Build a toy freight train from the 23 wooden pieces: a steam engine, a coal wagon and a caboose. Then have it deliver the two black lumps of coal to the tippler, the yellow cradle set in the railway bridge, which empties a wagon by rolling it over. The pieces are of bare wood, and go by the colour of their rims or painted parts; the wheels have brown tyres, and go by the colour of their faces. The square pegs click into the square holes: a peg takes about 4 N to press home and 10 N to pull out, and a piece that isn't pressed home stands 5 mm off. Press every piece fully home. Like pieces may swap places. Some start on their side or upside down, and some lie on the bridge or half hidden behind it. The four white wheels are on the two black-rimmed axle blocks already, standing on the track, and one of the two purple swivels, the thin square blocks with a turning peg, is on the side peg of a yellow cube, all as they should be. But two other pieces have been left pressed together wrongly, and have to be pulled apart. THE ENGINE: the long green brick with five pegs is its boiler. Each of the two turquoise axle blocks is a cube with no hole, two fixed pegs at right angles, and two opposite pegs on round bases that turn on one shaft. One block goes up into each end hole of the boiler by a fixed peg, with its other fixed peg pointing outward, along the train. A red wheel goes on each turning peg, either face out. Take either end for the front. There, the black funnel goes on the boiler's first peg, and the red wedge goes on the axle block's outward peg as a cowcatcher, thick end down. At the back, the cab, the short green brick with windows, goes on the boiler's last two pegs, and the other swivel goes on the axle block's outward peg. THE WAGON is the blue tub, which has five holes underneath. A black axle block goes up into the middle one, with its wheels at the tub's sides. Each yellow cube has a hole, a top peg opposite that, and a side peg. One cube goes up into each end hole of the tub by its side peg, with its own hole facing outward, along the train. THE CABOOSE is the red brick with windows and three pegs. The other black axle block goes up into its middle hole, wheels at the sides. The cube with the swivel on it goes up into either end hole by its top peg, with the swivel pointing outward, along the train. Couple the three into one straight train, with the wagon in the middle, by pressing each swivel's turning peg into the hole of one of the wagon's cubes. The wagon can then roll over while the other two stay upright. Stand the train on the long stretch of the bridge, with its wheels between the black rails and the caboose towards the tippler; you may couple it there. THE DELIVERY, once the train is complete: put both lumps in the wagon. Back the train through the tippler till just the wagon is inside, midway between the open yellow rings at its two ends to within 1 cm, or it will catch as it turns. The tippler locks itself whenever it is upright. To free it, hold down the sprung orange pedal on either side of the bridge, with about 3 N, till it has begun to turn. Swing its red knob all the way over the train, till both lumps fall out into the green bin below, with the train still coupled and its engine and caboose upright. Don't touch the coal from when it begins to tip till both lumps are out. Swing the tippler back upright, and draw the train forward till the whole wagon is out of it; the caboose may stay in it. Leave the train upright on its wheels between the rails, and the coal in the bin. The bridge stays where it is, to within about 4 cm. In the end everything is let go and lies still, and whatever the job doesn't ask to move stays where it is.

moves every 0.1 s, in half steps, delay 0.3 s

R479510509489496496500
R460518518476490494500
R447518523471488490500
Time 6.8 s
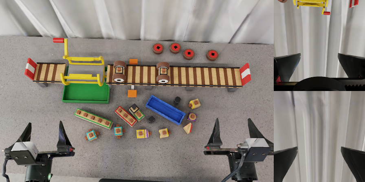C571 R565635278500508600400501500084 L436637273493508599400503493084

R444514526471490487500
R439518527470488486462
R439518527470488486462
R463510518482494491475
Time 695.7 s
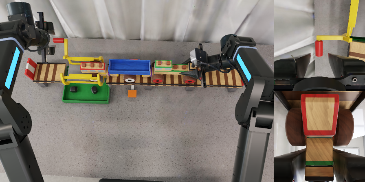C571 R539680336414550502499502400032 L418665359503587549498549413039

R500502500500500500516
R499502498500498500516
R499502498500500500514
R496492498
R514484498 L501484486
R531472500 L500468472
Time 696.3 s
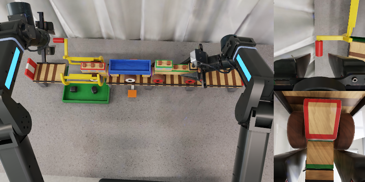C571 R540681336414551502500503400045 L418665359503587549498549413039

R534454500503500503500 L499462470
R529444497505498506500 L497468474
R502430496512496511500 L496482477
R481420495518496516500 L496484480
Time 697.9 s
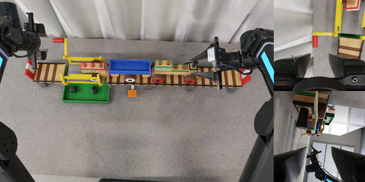C571 R544656326411546505502513401046 L419652347503587550499550413039

R509494482492504499500 L497488484
R507494484493504498500 L498490488
R505492488494502499500 L498494488
R507492489494502499500 L498494488
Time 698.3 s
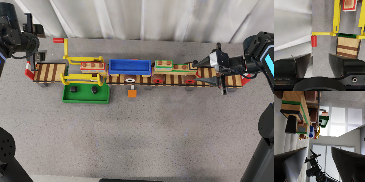C571 R547658322413549502501507400046 L419650345503587550499550413039

R505492488493504501500 L498492488
R505492488494504502500 L497494490
R502488493 L498496494
R499486498 L499500496
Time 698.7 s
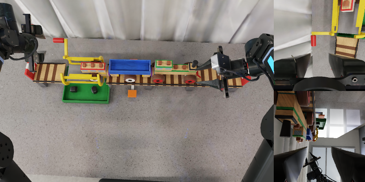C571 R549659319414551501501503400046 L419648343503587550499550413039

R497486500
R497486500
R497486500
R497486500
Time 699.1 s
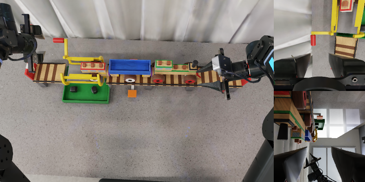C571 R549659318414551501500501400046 L419648342503587550499550413039

R496488501
R497492503
R498494501
hold
hold
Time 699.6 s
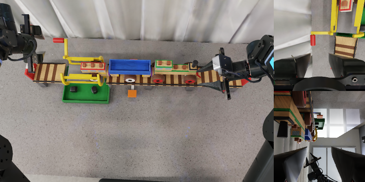C571 R549658318414551501500502400046 L419648342503587550498550413039

hold
hold
hold
hold
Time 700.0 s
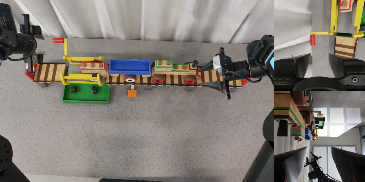C571 R549658318414550501500501400046 L419648342503587550498550413039

hold
hold
hold
hold
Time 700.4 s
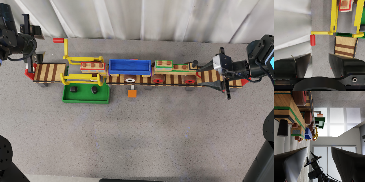C571 R549657318413550501499502400046 L419648342503587550498550413039

hold
hold
hold
hold
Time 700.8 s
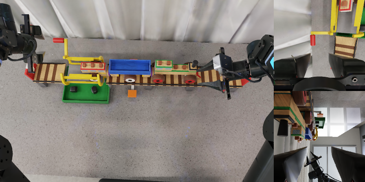C571 R549657318413550501499502400046 L419648342503587550498550413039

done
